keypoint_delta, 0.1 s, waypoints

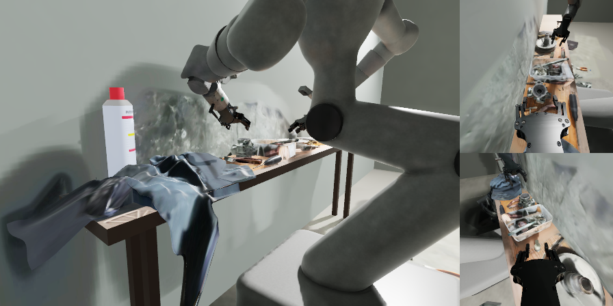R 285 107 1155, -76 51 -40, -47 0 89, 40. L 26 73 933, 40 57 72, 87 0 -49, 69. Camera 200, 0 18 98, 100 0 0

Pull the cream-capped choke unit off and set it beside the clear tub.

R500495502503499494498499502 L500501500504498498496498503
